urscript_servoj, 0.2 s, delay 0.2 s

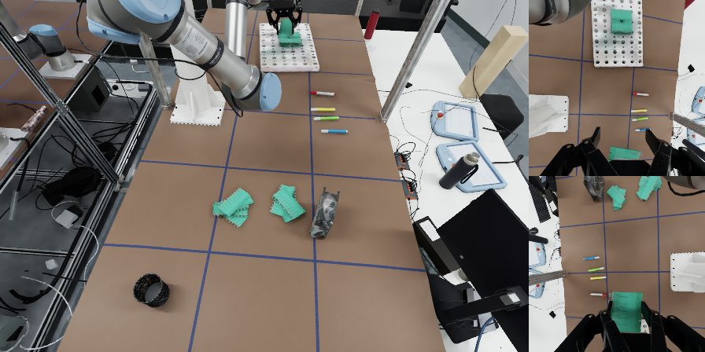R joints 39 -21 110 -136 111 154, 434 -8 437, 13 4 -99, -99 6 -12, 60. L joints -49 -146 -125 -42 -118 -150, 434 143 446, 13 -5 -99, 99 3 13, 88. Camera 419 -1140 1004, -3 57 -82, 100 7 1
servoj([0.6835, -0.3656, 1.9123, -2.3699, 1.9389, 2.6874]) # right
rq_move(80) # right
servoj([-0.8537, -2.5444, -2.1793, -0.7252, -2.0606, -2.6145]) # left
rq_move(0) # left

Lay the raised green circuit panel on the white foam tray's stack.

servoj([0.6750, -0.2855, 1.8502, -2.3814, 1.9370, 2.6519]) # right
rq_move(180) # right
servoj([-0.8439, -2.6339, -2.1324, -0.6905, -2.0590, -2.5811]) # left
rq_move(1) # left
